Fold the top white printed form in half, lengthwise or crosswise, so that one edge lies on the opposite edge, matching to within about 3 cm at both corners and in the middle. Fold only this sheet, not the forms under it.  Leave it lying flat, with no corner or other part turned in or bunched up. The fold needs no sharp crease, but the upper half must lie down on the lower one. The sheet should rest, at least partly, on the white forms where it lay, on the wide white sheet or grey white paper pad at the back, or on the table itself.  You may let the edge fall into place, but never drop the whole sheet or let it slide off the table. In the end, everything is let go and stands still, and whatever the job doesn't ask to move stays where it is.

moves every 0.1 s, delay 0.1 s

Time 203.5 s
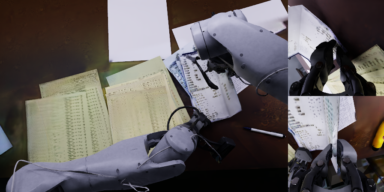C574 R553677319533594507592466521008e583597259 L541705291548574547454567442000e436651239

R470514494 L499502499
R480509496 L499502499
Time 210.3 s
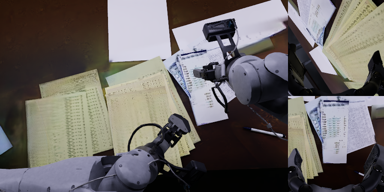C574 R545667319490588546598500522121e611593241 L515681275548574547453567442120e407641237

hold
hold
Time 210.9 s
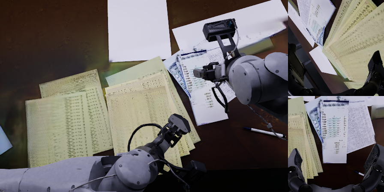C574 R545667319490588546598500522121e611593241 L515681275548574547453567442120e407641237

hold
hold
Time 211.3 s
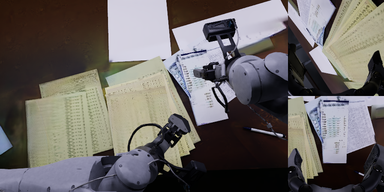C574 R545667319490588546598500522121e611593241 L515681275548574547453567442120e407641237

done
